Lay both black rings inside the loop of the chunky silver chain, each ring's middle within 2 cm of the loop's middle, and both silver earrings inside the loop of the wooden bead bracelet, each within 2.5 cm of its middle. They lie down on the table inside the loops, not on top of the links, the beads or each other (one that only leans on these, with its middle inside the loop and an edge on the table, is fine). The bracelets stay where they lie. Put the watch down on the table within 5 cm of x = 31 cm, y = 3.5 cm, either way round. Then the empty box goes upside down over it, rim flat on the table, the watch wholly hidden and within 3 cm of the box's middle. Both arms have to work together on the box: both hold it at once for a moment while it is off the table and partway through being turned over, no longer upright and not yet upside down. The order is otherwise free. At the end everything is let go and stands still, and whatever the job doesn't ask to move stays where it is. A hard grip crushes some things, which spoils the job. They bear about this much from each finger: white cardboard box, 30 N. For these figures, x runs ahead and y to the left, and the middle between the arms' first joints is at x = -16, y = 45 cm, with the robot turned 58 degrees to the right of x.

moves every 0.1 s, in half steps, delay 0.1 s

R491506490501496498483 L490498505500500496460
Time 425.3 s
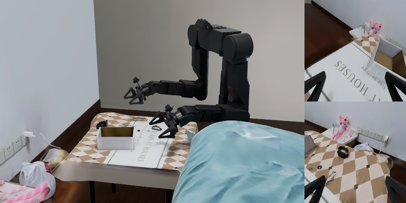C520 R461679744414536465462500593099e569676798 L501678637412535467457472586099e614678680

R482512479501494496483 L478498513499498491460
R464522465503488492492 L452488521496498488460
R454528457506484489500 L428482539499500485478e419502487
R456526469507488492500 L430482538500500487495e427500479
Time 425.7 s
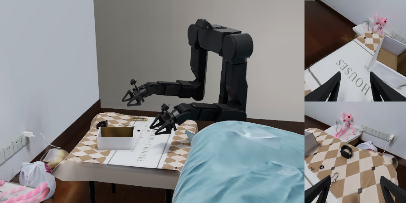C520 R457682739418541460457500590081e563676797 L498678639417543464452477584045e609678680

R461524468505488493500 L435488538497502484500
R464530465503488491500 L436498536498500478500
R458530465506488489500 L423492542499500480500
R470518476505492493500 L440490535502502490500e434488478
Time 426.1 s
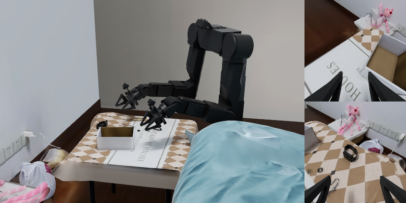C520 R450687732424547455449499586081e552675795 L486676644425554462447486584042e594677677

R472520477504492495500 L446496531500500487500e437484468
R470528472503488492500 L443500526494502476500
R460530464504486489500 L424492533496502477500
R467516479505492493500 L442486530497502490500
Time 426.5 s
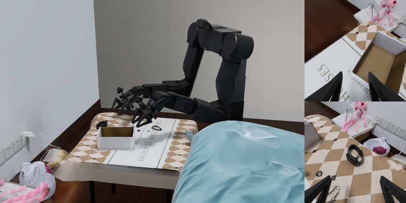C520 R444691726431552451442500581081e543673793 L476675649433563461445493583042e580674673

R479512488 L444494530500506489500e440472473
R490516488501496496500 L444502520501508481500e433464456
R488520485502494494500 L421484511494512481500
R485504488 L447482504496506492500
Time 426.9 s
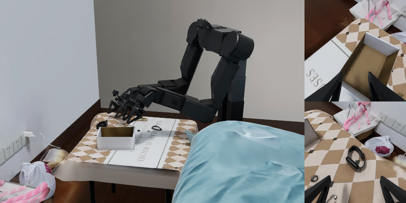C520 R440694723434556450439500579081e537671791 L464673655438569464448498585042e566669670

R491498497 L452494503499512491500
L445504511503520486500e449458460
L424482497500520487500e430438448
L449472483494510493500
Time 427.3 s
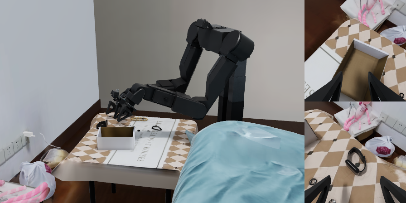C520 R439694722435556449439500579081e535671791 L453671657439574473458499591042e555662665

L454494485501512492500
L446514491504524484500
L451506476501516485500e455444460
L471510453500518489500e475452446
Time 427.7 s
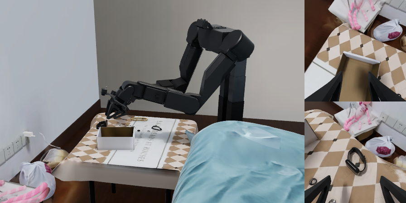C520 R439695722435556449438500579081e535671791 L442669658440578483472500596042e547653659

L491544454499528485500
L506552460499514485500
L513544464500506489500
L510530480500510494500
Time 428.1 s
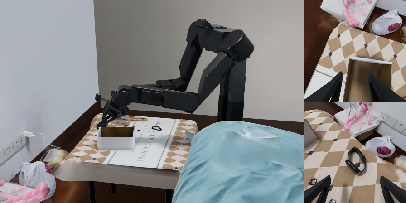C520 R439695722435556449438500579081e535671791 L440674650444582492486500599042e544647650

L512530479500508494500
L514532473500506494500
L512526479500506494500
L510522485500504494500
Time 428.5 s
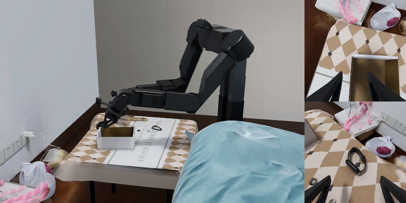C520 R439695722435556449438500579081e535671791 L442678648445584496494500600042e546646647

L506516489
L504514489501502498500
L506514489501504498500
L508518484500502496500
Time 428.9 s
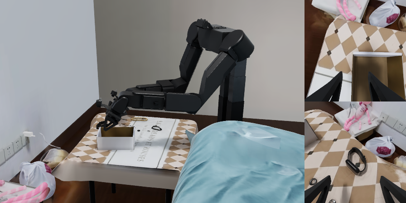C520 R439695722435556449438500579081e535671791 L442680647447585499497500600042e547646646

L508518484500502496500
L506514489
L503508492
L501506496
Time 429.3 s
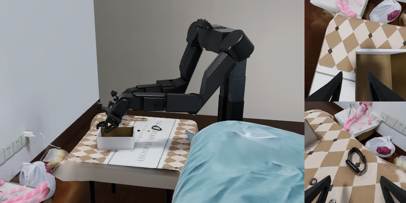C520 R439695722435556449438500579081e535671791 L444682645448585499498500600042e547646644

L501506498
L501506496
L501506496
L501504498
hold
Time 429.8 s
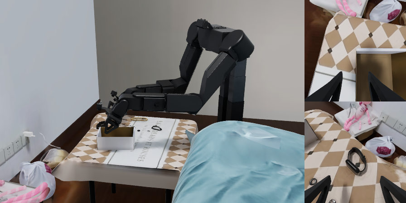C520 R439695722435556449438500579081e534671791 L444683645448586499498500600042e547646644

hold
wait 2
R492506493 L498508499
R485512488 L497516501
R470524478 L499538502
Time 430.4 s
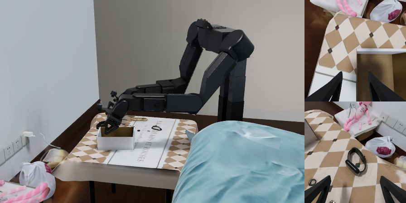C520 R438695722435556449438500579081e533670790 L444684645448585499498500600042e547646644

R461532466 L499552504
R463538467 L502558505
R472538462 L504552508
R487530467 L500534513
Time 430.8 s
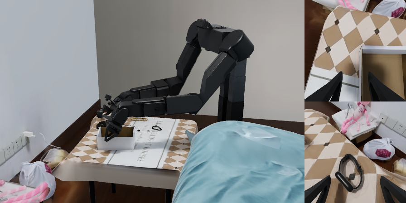C520 R430700719434555449439499579081e526667787 L444693643448585499497499600042e547646644

R494520476 L499520515
R500508483501498498462 L496506511500502500463
R501502485501498498462 L496500511500502500463
R502496484500498500476 L494498511500502500479
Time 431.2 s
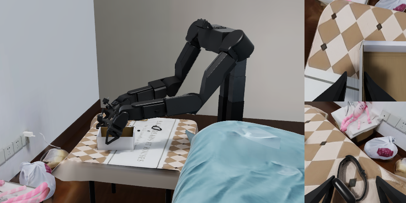C520 R428704717435557450439500579058e523666784 L444697643449586499497499600017e547646645

R503496486499500502495 L493496512
R504494484499500502494 L494496511
R506496485500498500494 L493496512
R505496487498498499504 L495496509
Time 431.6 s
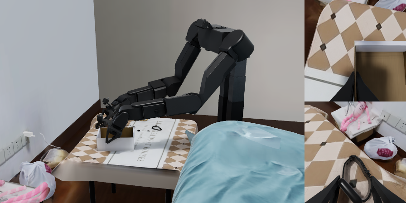C520 R428704716435557450439500579049e523666784 L444697644449586500497499600003e546646645

R500488494 L497486503
R499478497 L498474499
R500462496499498502500 L496448499499502504500
R500448494 L492424499498502510500
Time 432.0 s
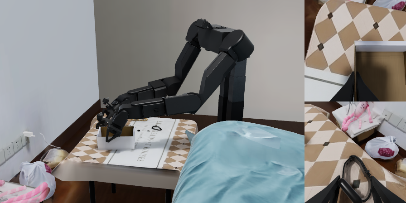C520 R428703715436558450438499578049e523666783 L444695646451587500499499600003e546646645

R504456484497490503500 L484414492502504522500
R509468476495482502500 L483418483505508532500
R508482479499480502500 L488426474506508534500
R507484475501478503500 L489432477506508534500
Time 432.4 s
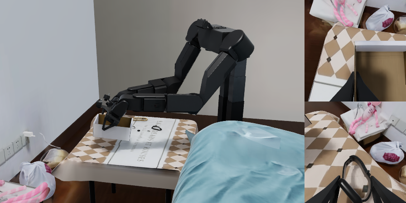C520 R431696709441557442430501572049e522665783 L440679645437578504504498600003e548646643

R503488480501478503500 L490432481506510534500
R504494484502478501500 L487430482506510534500
R507498486503478499500 L489428479506508534500
R506496485502478501500 L489430479508510535500
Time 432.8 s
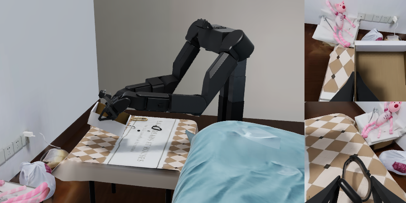C520 R435693702453556432418500557049e518662783 L436665643421560513513495599003e551645639

R504496484502478501500 L487426478506510534500
R504496484503480499500 L484424473506508534500
R501498492503486499500 L483420472508508535500
R498500499500490500500 L486430469508508531500
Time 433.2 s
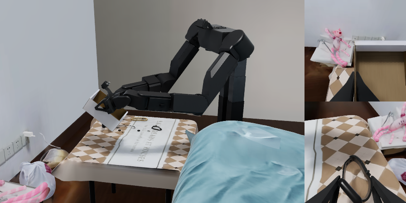C520 R438692696464556425410500543049e512658782 L432650642410535524524495597003e552643635

R495504509 L486436469506506530500
R490506515 L486442469507504528500
R490502515 L492462476504504518500
R491500514 L494474476504502512500
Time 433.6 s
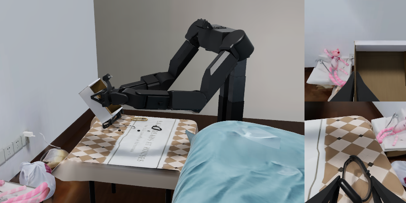C520 R438692694468556424408500539049e511657782 L429636640406513532532497595003e550638632

R491498512 L495476479501502513500
R491498512 L494476481500502511500
R494498511 L496476482501502509500
R498500506 L498482482501500509500
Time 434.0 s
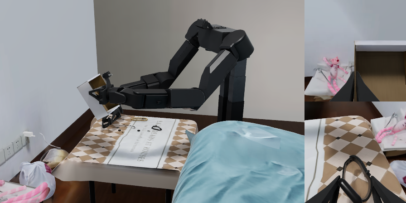C520 R438692696467556424408500540049e510657782 L427630638406502535535497594003e548634631

L500492483
L500494487499500504500
L500488487500502506500
L497484484500502506500
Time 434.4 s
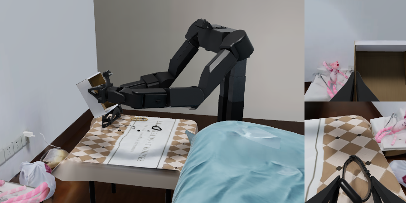C520 R437692696467556424408500540049e510657783 L427627638407497536536498593003e547633630

L498486482500500506500
L501496485
L502504488
L503504491
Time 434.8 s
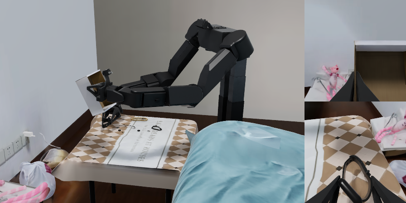C520 R437692696467556424408500540049e510657783 L426625637407493537537499593003e546630630

L503504491
L503500491
L503500491
L503502492
